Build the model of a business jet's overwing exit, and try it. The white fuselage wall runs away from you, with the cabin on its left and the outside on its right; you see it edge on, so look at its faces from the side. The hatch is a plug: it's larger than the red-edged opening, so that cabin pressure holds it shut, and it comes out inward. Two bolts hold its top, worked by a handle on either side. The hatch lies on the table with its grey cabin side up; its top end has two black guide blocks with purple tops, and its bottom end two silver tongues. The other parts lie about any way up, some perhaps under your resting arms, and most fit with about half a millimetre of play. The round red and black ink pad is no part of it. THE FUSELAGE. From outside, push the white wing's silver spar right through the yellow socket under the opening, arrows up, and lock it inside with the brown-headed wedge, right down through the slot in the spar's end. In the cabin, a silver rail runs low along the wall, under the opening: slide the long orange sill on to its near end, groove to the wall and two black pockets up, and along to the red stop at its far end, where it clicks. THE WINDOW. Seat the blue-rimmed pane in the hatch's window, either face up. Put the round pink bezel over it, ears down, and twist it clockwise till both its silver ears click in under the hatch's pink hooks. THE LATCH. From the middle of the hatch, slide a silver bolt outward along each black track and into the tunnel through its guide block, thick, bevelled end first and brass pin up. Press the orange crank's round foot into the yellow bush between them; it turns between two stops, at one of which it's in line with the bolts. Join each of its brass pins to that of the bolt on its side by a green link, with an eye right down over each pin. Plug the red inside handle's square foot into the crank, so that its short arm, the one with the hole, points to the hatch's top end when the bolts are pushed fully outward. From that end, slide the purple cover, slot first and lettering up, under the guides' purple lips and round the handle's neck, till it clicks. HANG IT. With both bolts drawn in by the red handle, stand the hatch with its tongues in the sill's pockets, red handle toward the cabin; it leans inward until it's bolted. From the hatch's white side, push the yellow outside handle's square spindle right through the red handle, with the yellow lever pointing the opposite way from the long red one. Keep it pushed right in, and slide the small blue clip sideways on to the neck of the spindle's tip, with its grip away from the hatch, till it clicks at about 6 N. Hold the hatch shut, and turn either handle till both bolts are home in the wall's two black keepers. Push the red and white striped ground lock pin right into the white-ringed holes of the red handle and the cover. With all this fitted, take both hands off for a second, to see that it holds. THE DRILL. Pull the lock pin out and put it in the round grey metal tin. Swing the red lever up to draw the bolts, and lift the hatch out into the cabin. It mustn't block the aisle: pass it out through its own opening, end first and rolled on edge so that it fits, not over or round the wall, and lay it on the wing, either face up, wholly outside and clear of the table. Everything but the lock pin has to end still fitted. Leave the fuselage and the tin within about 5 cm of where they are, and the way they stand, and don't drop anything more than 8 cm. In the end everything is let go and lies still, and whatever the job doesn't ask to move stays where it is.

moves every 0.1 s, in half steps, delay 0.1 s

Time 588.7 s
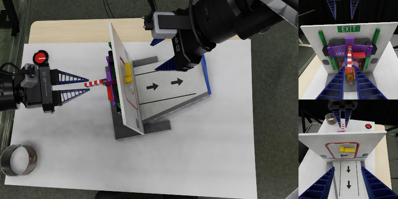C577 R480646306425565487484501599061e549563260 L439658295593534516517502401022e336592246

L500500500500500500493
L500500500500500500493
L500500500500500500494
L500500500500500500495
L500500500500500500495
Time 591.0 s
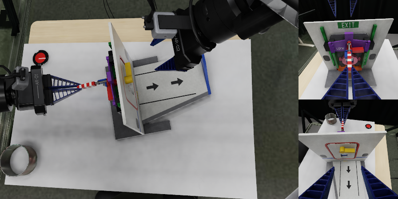C577 R480646306425565487484501599061e549563260 L434659294593534516516502401009e334591244

L494500500
hold
hold
L498498500500500498490
hold
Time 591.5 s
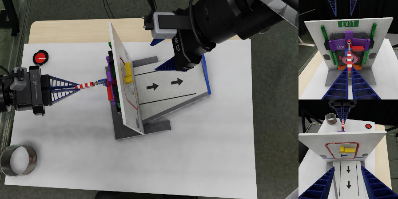C577 R480646306425565487484501599061e549563260 L433659294593534516516502401009e334591243

hold
hold
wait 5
L474502495
L445504491
L429512482501502510493
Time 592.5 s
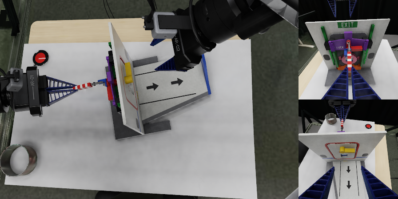C577 R480646306425565487484501599061e549563260 L430658293593533516516501401009e333590242

L432514471501504516493
L442512465501506514493
L444516459499508516493
L442518457499510518493
L440516457499510520493
